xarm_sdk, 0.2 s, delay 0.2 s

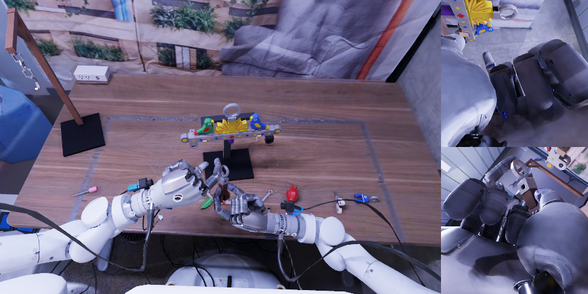R 378 24 206, 75 57 33, 66 -67 -33, 15, tips -46 -153 236, -44 -175 237, -19 -135 143, 4 -133 146, 21 -137 140. L 417 61 265, 96 -27 -5, -16 -68 71, 33, tips -81 145 216, -81 188 217, -35 141 113, -14 141 110, 7 145 107. Camera 30 10 881, 58 4 -81, 6 -100 0
right.set_servo_cartesian([378.2, 23.9, 206.0, -44.8, -62.0, -94.3])
right.set_gripper_position(132)
right.move_thumb(-45.5, -152.8, 236.2)
right.move_index(-44.3, -175.4, 237.0)
right.move_middle(-18.8, -135.2, 143.3)
right.move_ring(4.3, -132.6, 146.1)
right.move_little(21.2, -136.8, 139.7)
left.set_servo_cartesian([416.6, 61.0, 264.6, 93.9, -44.4, 71.5])
left.set_gripper_position(295)
left.move_thumb(-81.3, 145.3, 216.5)
left.move_index(-81.5, 187.6, 217.2)
left.move_middle(-35.0, 141.5, 113.4)
left.move_ring(-13.6, 141.3, 109.6)
left.move_little(7.1, 145.1, 107.3)

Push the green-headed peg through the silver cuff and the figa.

right.set_servo_cartesian([378.3, 23.8, 206.1, -44.9, -61.9, -94.3])
right.set_gripper_position(0)
right.move_thumb(-45.6, -152.7, 236.2)
right.move_index(-44.3, -175.5, 237.0)
right.move_middle(-18.8, -135.1, 143.4)
right.move_ring(4.3, -132.6, 146.2)
left.set_servo_cartesian([432.1, 66.3, 255.3, 105.9, -31.6, 72.0])
left.set_gripper_position(312)
left.move_thumb(-81.1, 145.6, 216.4)
left.move_ring(-13.6, 141.3, 109.5)
left.move_little(7.1, 145.2, 107.1)
